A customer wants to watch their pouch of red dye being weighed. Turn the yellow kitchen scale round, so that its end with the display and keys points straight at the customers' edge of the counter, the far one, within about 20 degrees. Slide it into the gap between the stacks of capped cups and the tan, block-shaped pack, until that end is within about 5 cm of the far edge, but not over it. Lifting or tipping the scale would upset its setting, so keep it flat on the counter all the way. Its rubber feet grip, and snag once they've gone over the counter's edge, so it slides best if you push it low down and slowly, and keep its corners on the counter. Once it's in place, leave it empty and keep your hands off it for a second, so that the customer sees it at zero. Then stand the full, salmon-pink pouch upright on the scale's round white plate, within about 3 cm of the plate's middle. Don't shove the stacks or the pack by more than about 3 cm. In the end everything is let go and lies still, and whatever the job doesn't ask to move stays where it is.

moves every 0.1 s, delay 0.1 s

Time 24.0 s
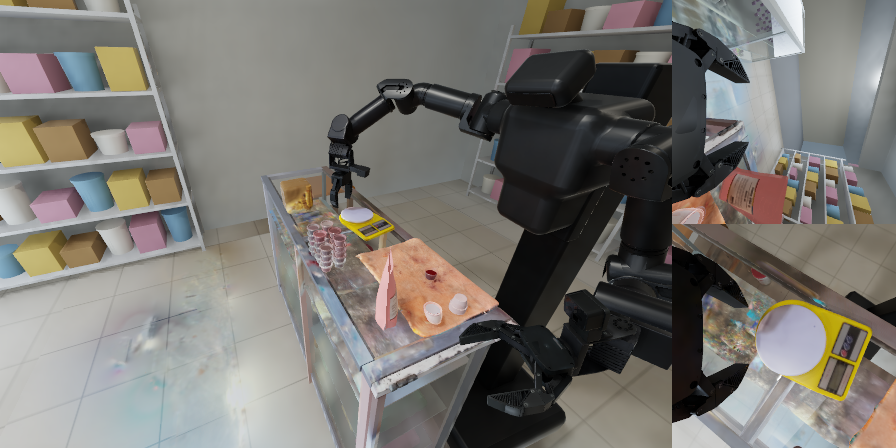C532 R508642526501600502447502415083e566533534 L554622320404527497497499600104e682613376

R500486492498499502460
R500498498499500500460
R501500500500500500460
R500500500500500500460
R501500499500500500471
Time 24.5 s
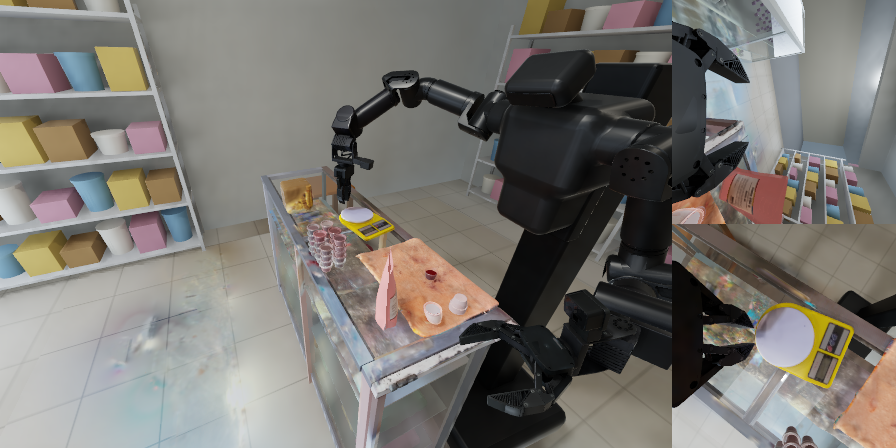C532 R508638524500600500447500415022e571528538 L554622320404527497497499600104e682613376

R501500500500500500485
hold
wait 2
R506500498499497500500
R512500497499493500500
R514500495498492499500
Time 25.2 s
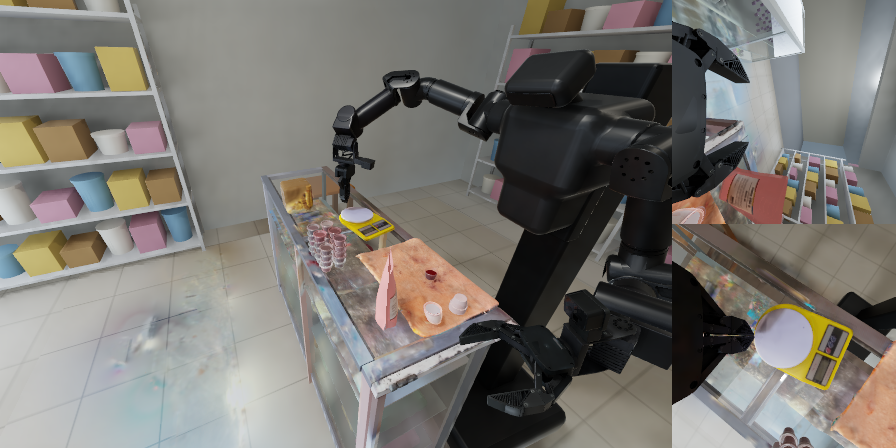C532 R510639524500600500451500413000e572528540 L554622320404527497497499600104e682613376

R513499493498492500500
R510500495499494500500
R511500494498494500500
R513499495498492500500
R515499495498492500500
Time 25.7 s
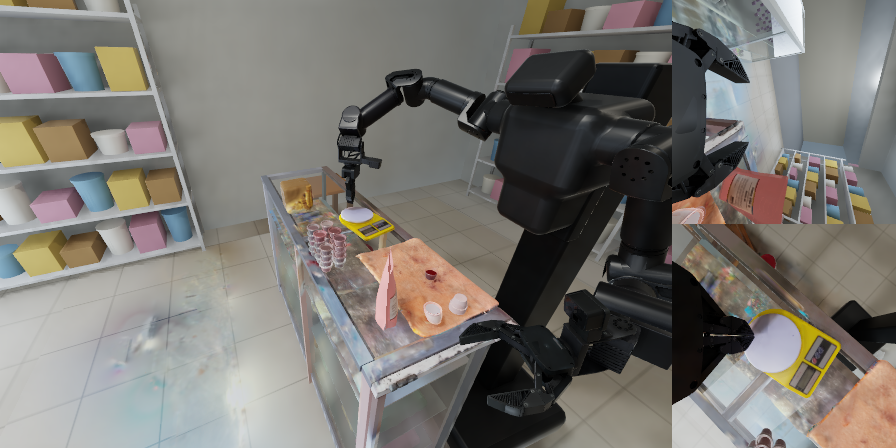C532 R517639522500600498464498407000e575528543 L554622320404527497497499600104e682613376

R514499494498492500500
R511499494498494500500
R510499495498494500500
R512500495498493500500
R514500494498492500500
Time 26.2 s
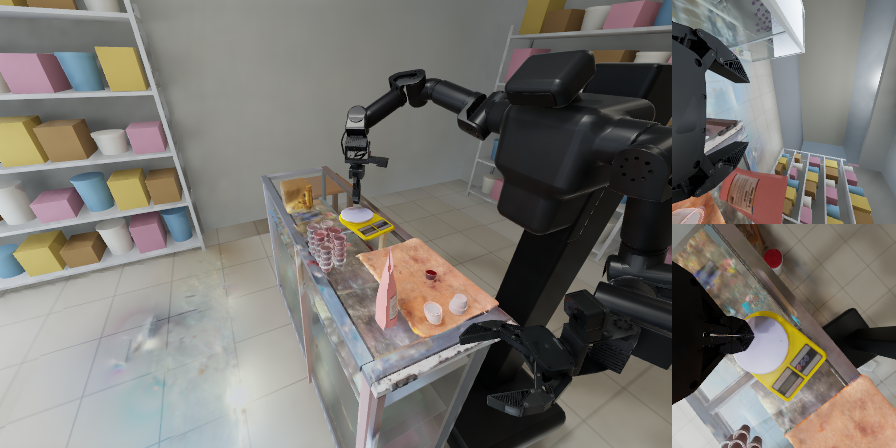C532 R522639521501600496474496403000e579528547 L554622320404527497497499600104e682613376

R515500494498492500500
R511499494498494500500
R511499494498494500500
R512499495499492500500
R514500494498492500500
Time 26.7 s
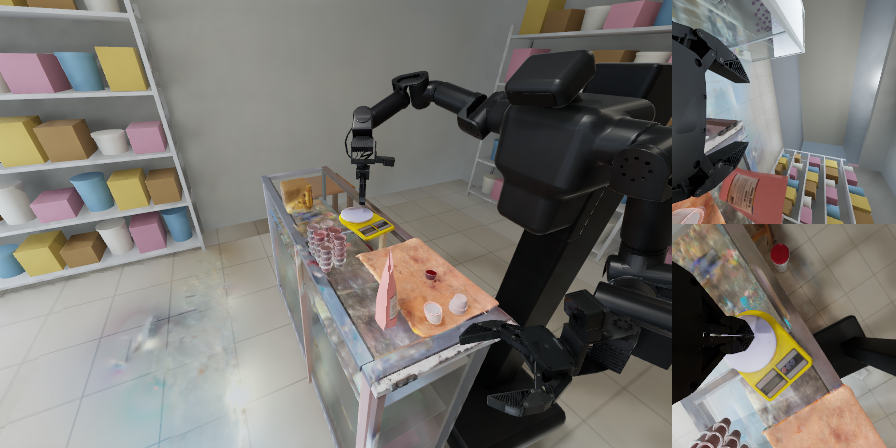C532 R529639519502600494489494401000e584531551 L554622320404527497497499600104e682613376

R514499494498492500500
R511499495498494500500
R510499494498494500500
R513500495498493500500
R515500494498492500500
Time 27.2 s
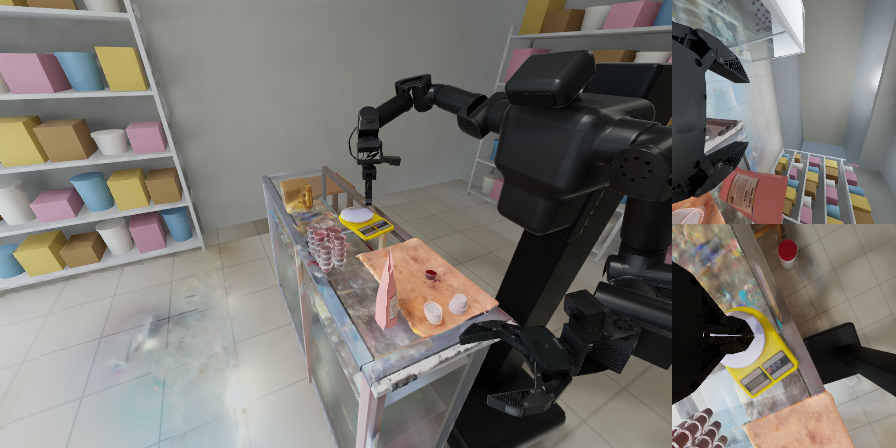C532 R535639517502600492500492400000e587533553 L554622320404527497497499600104e682613376

R514500494498492500500
R510499495499494500500
R510499495499494500500
R512500495498492500500
R513500494498492500500
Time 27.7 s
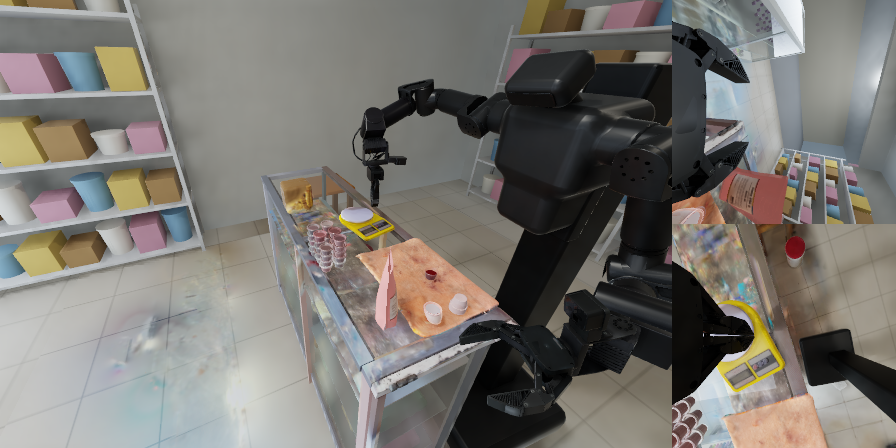C532 R543640515505599491515490402000e592538556 L554622320404527497497499600104e682613376

R513499493498492500500
R510499494498493500500
R510499494498494500500
R511499495498493501500
R513499495498492501500
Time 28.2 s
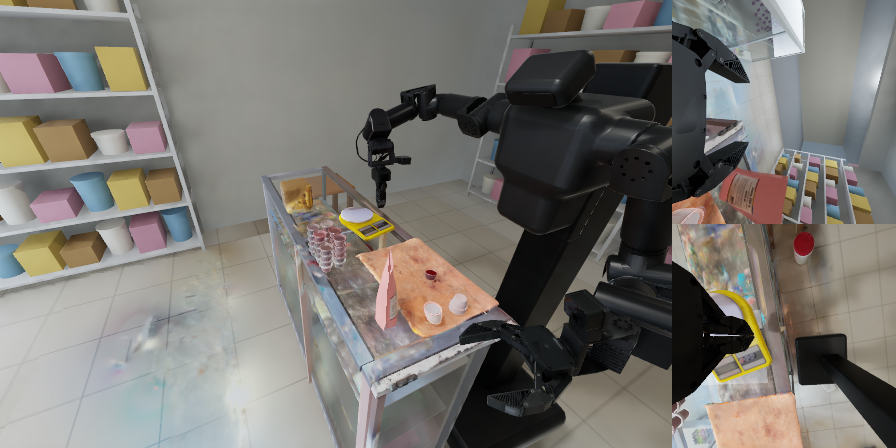C532 R549640514506599489526488404000e595543558 L554622320404527497497499600104e682613376

R512499493498492500500
R509499494499494500500e503503501
R510499496499494500500
R511500497499493500500
R511500496498493500500
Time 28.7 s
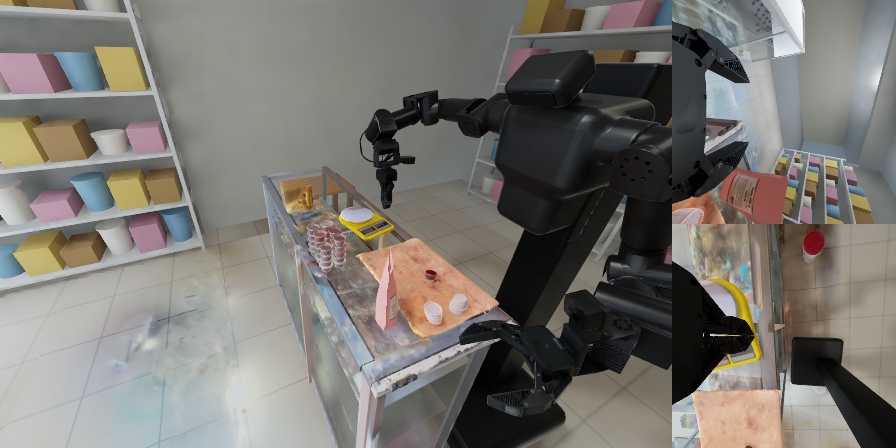C532 R555640512508599488539486409000e598548559 L554622320404527497497499600104e682613376

R509499495498494500500
R508499495499495500500
R507499497499495501500
R506499498499496501500
R505499497499497500500e502494502
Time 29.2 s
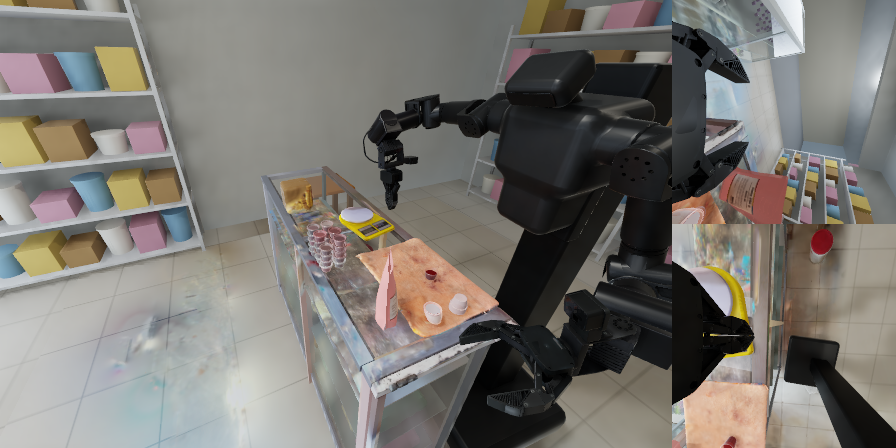C532 R559640510509599487547485413000e600551559 L554622320404527497497499600104e682613376

R505499498499497500500e500491502
R506500499500497500500
R507501499500497500500
R505500498
R505500498499497500500
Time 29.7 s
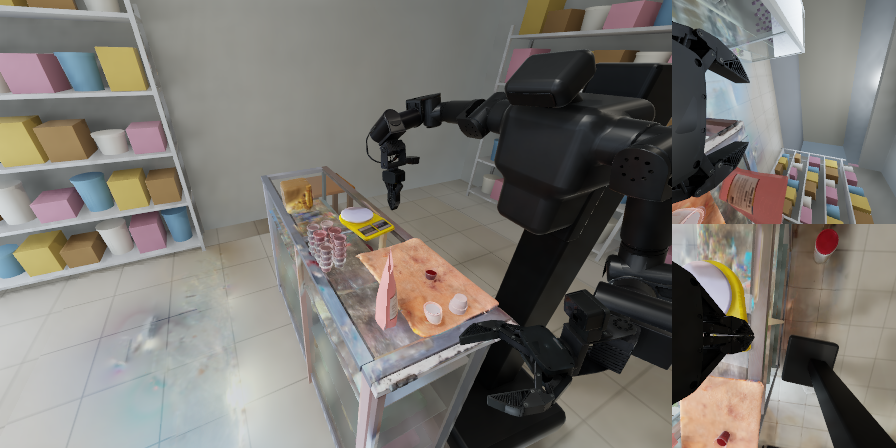C532 R562640509509599487551484415000e602550560 L554622320404527497497499600104e682613376

R504500498499497500500
R504499498499498500500e500495501
R504499498500497500500e500494501
R505500500500497499500
R505501499500497499500
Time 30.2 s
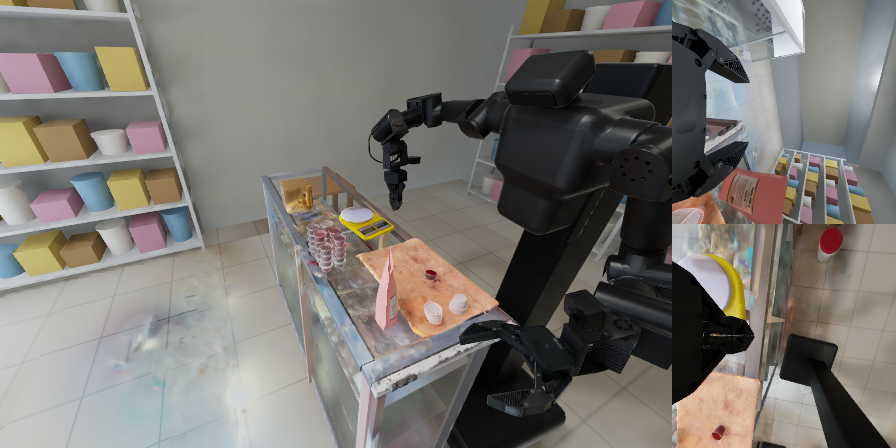C532 R564640509510599486555483418000e602550560 L554622320404527497497499600104e682613376

R505500498
R505500498499497500500
R505500499
R502499498e501495501
Re499493501
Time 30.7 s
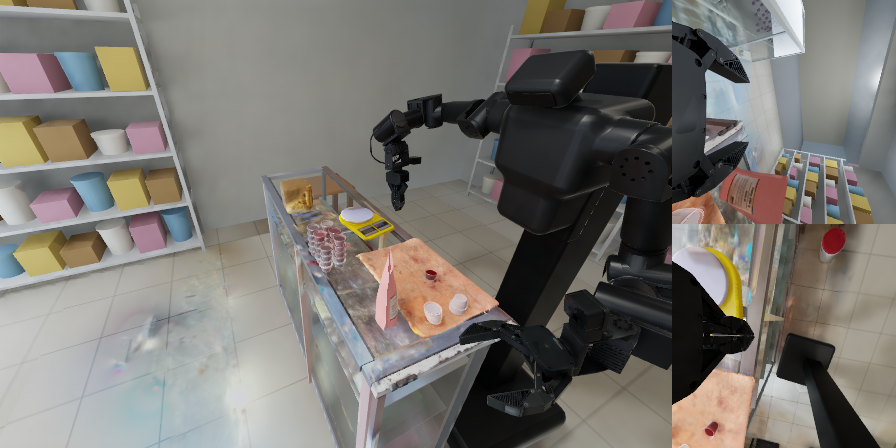C532 R566640508511598486558482420000e603551560 L554622320404527497497499600104e682613376

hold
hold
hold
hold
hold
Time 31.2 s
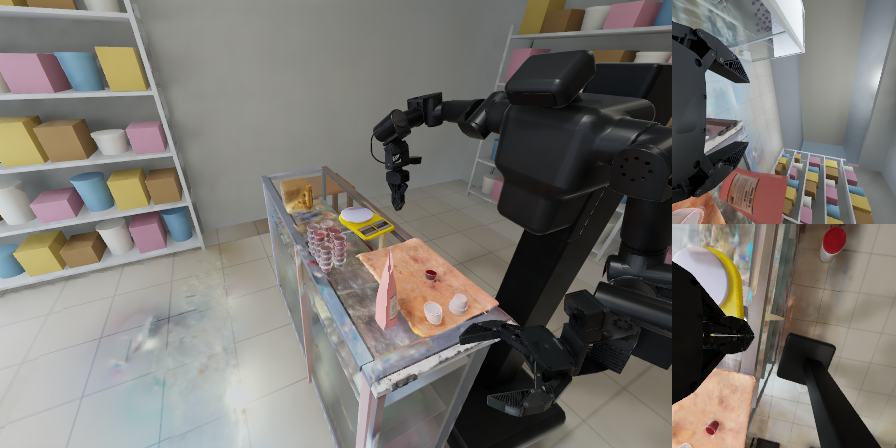C532 R566640508511598486558482420000e603549561 L554622320404527497497499600104e682613376

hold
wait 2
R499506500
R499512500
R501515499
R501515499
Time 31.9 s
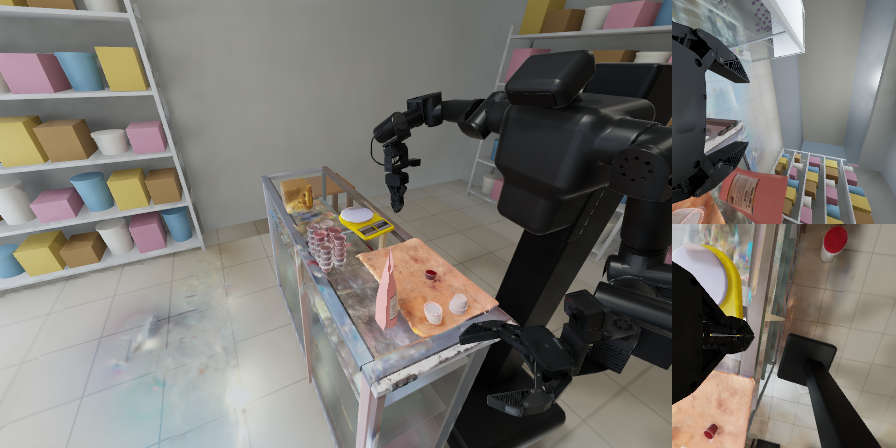C532 R565643508510598485558482420000e602549560 L554622320404527497497499600104e682613376

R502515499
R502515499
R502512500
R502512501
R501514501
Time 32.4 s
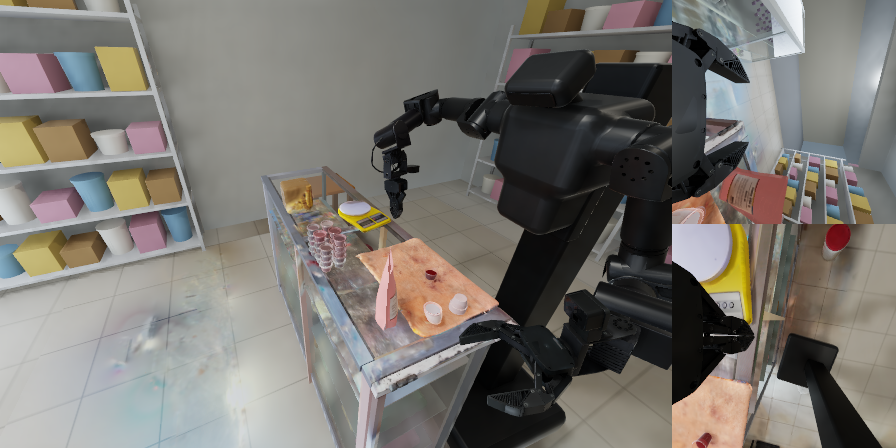C532 R565650507510598485558482421000e600547560 L554622320404527497497499600104e682613376

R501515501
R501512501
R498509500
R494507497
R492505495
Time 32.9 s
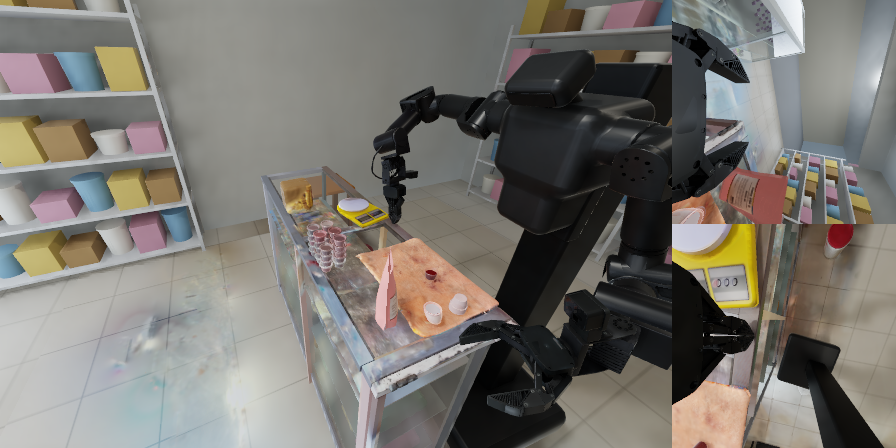C532 R563655506510598485558482421000e595544558 L554622320404527497497499600104e682613376

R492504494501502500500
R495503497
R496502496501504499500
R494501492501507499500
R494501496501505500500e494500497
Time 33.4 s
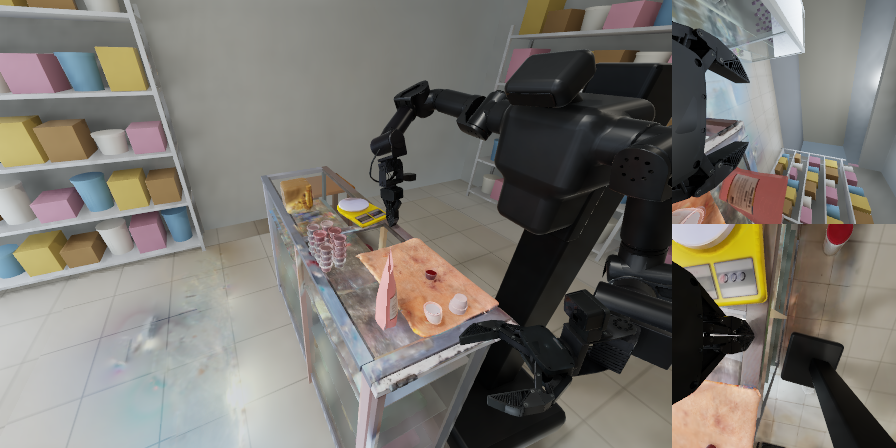C532 R559656501509598485553482417000e587539554 L554622320404527497497499600104e682613376

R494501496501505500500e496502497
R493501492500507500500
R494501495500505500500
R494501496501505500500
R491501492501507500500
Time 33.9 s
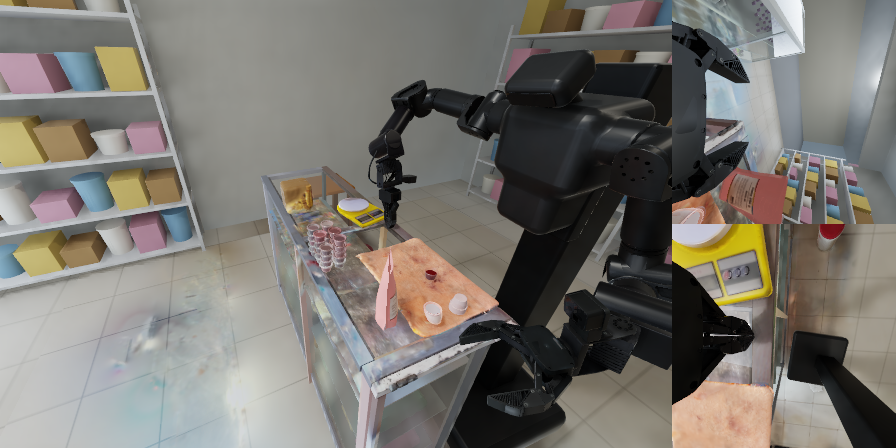C532 R557656497508598484546482413000e585538552 L554622320404527497497499600104e682613376

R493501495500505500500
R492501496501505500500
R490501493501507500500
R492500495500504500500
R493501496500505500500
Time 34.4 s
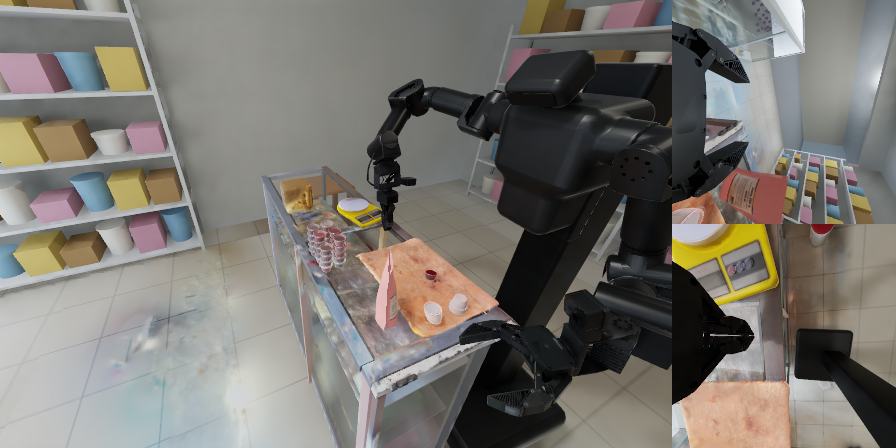C532 R553656493506598484537482409000e580537549 L554622320404527497497499600104e682613376

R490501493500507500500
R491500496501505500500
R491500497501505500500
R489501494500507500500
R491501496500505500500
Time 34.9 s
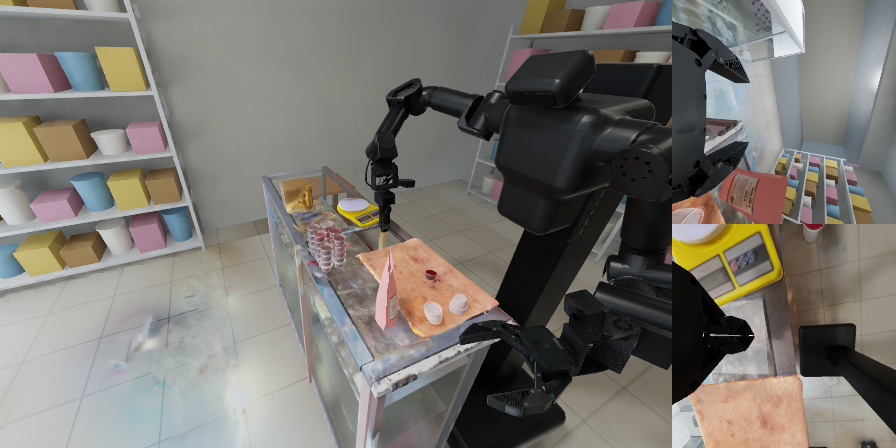C532 R549656490505598483528482406000e578536547 L554622320404527497497499600104e682613376

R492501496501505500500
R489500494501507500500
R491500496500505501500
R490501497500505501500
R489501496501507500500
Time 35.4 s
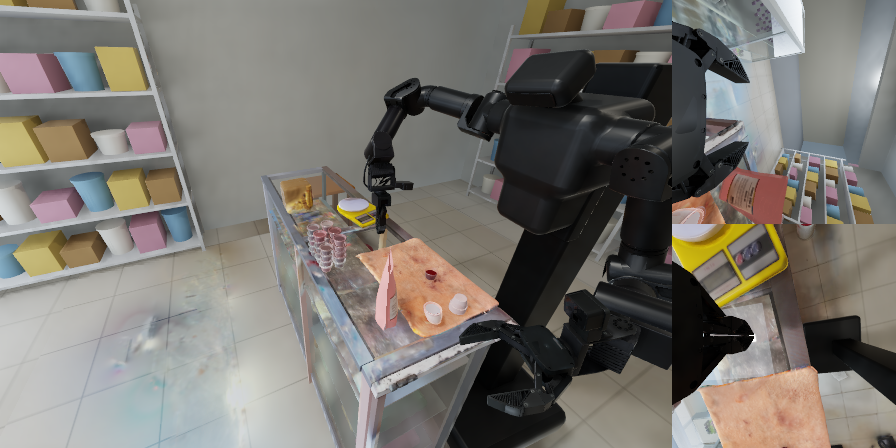C532 R545656486503598482517482403000e575536544 L554622320404527497497499600104e682613376

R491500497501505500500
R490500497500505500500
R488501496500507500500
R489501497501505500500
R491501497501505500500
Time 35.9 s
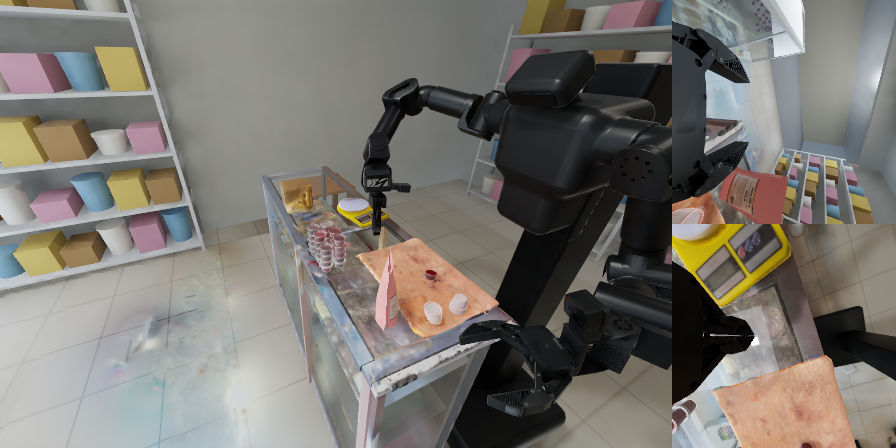C532 R540656484502598482508482402000e573536542 L554622320404527497497499600104e682613376

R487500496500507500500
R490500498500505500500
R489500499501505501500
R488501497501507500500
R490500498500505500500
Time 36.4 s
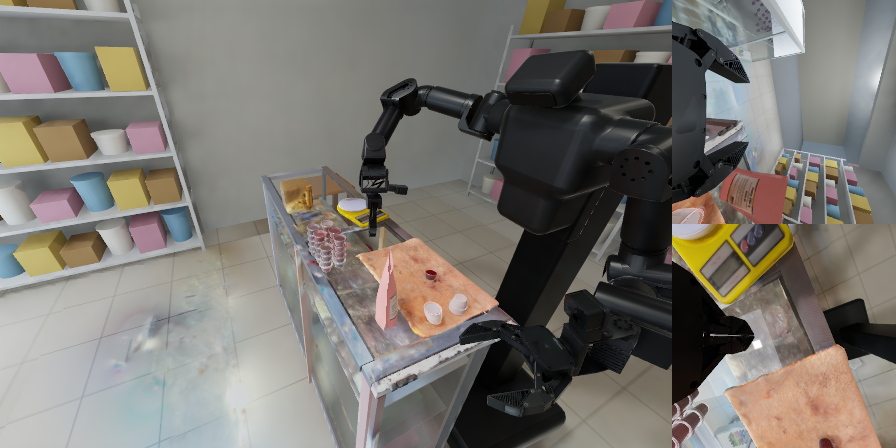C532 R535656481500598482497482402000e571536540 L554622320404527497497499600104e682613376

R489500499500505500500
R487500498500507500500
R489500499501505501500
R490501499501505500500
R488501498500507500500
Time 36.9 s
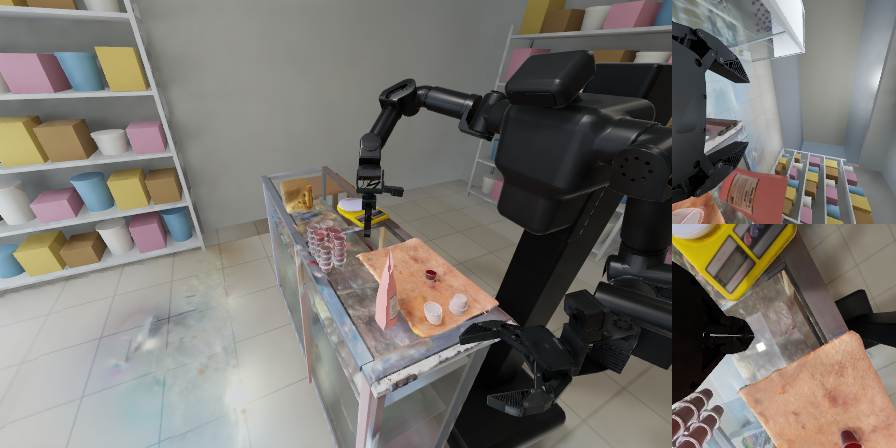C532 R530656480498598482488482402000e569536537 L554622320404527497497499600104e682613376

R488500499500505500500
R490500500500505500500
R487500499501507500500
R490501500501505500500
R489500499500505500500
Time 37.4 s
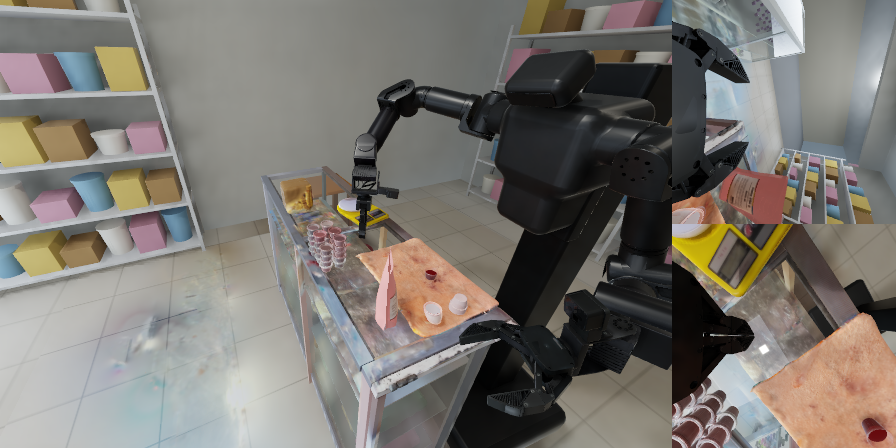C532 R525656478497598483479483404000e567536535 L554622320404527497497499600104e682613376

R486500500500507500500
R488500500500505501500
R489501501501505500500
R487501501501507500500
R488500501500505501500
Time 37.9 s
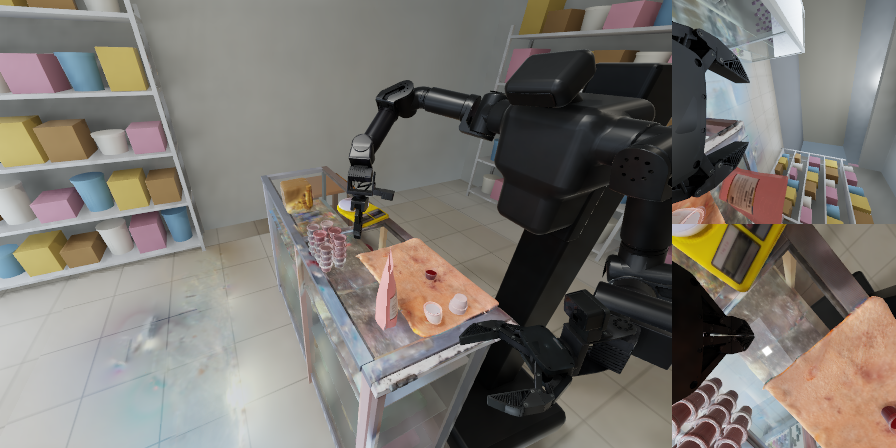C532 R520656478495598483470483406000e566537533 L554622320404527497497499600104e682613376

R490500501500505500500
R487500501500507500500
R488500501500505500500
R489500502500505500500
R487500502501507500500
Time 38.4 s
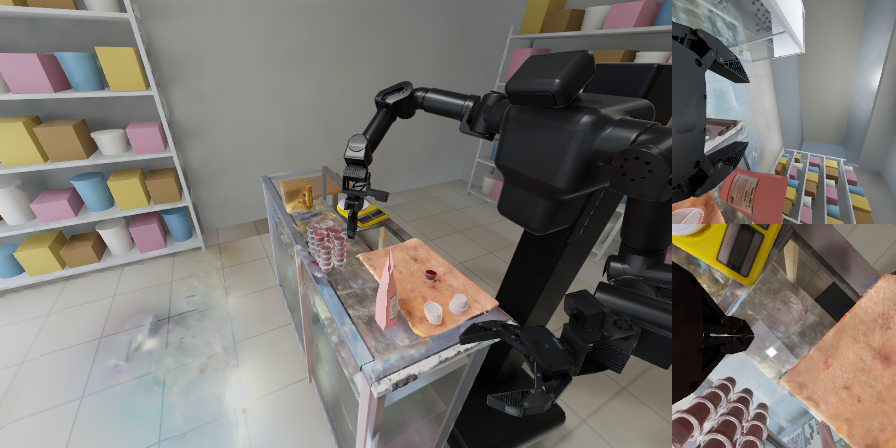C532 R514656478493598483461482410000e564537531 L554622320404527497497499600104e682613376

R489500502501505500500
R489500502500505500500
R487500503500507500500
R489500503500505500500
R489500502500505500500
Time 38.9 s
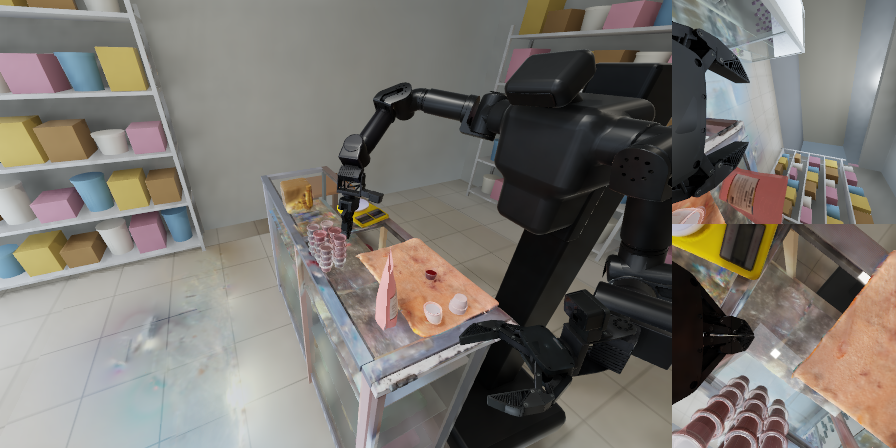C532 R508656478491598485452482414000e563538529 L554622320404527497497499600104e682613376

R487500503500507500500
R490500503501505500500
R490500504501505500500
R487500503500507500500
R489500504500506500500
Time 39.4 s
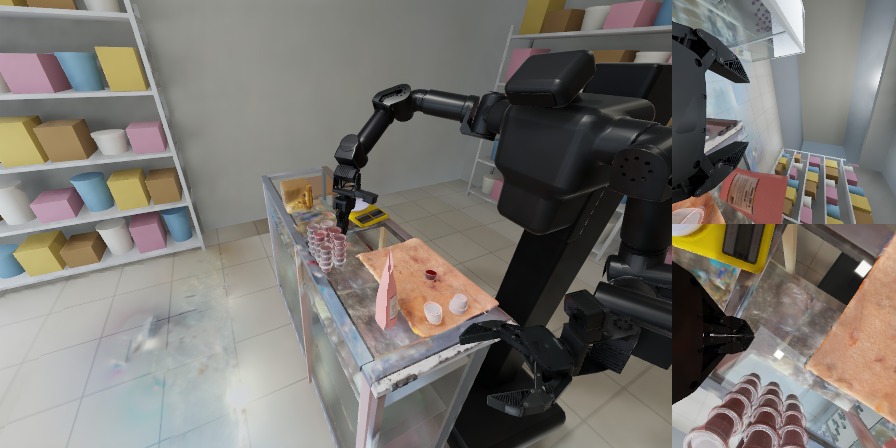C532 R503656479490598485443482420000e562539527 L554622320404527497497499600104e682613376

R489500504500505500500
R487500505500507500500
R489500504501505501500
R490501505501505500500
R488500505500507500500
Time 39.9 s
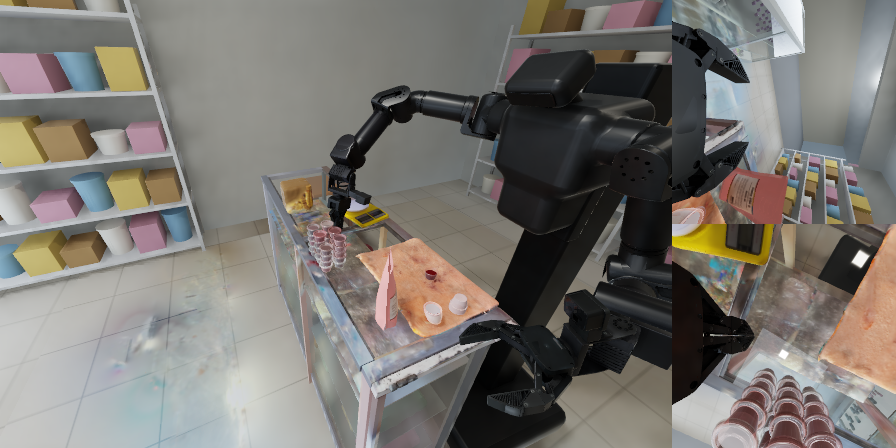C532 R498656480489598487436483425000e561540526 L554622320404527497497499600104e682613376

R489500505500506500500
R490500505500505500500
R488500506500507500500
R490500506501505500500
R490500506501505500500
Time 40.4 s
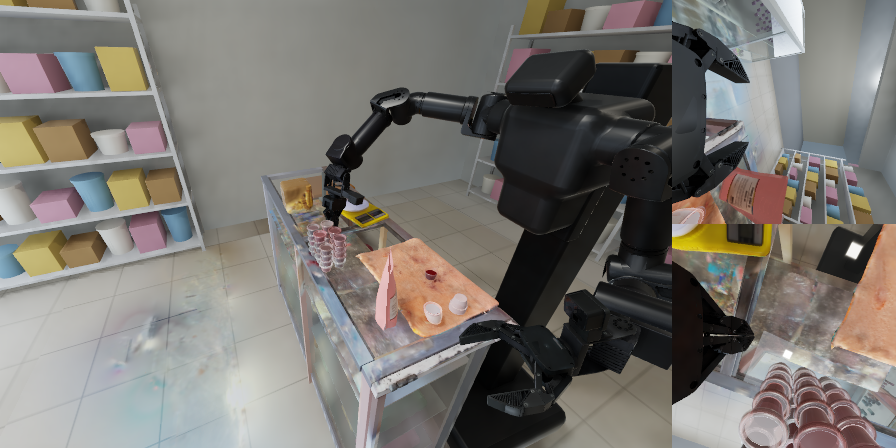C532 R492656482487598488428483432000e560542524 L554622320404527497497499600104e682613376

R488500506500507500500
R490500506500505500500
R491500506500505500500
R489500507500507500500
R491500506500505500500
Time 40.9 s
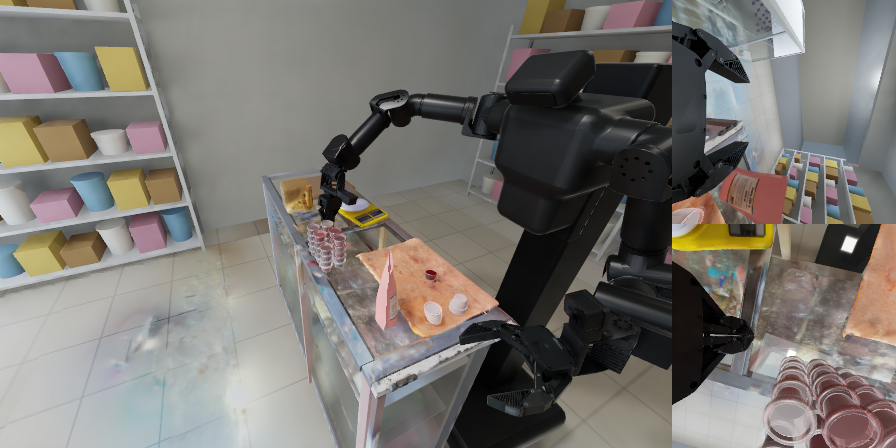C532 R488656484486598489422483439000e559543522 L554622320404527497497499600104e682613376

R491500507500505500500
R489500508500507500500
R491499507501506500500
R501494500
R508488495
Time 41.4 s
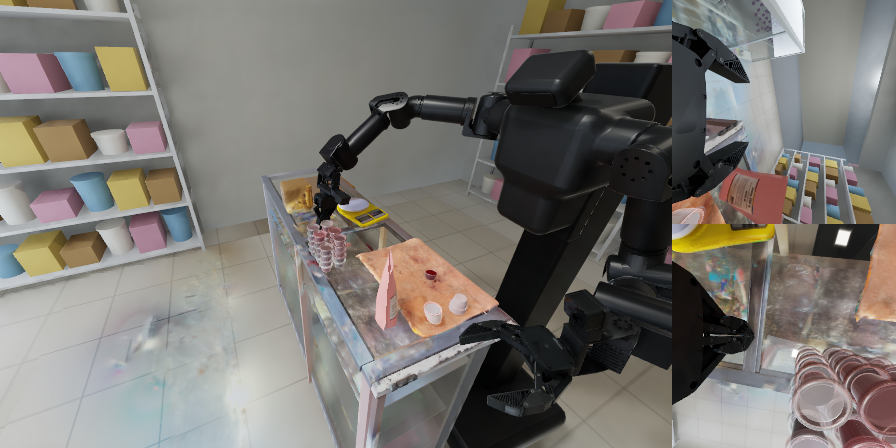C532 R484656487486599491417483447000e559544521 L554622320404527497497499600104e682613376

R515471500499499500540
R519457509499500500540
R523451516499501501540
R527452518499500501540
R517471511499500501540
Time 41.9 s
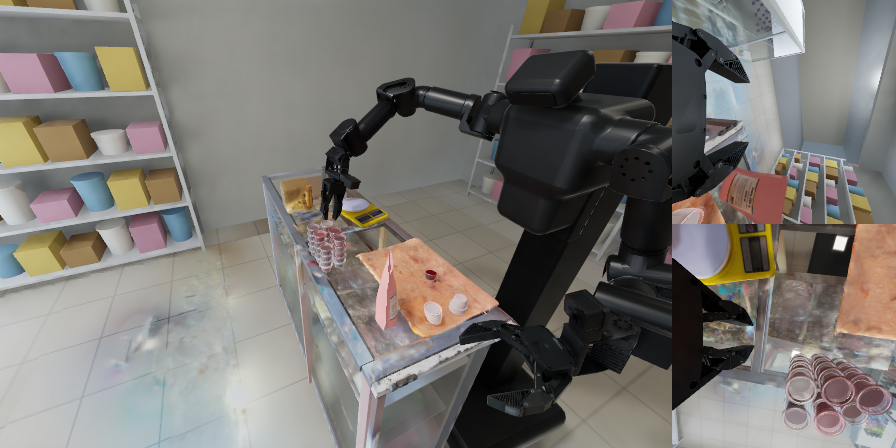C532 R496638492486599491417484446049e567534534 L554622320404527497497499600104e682613376

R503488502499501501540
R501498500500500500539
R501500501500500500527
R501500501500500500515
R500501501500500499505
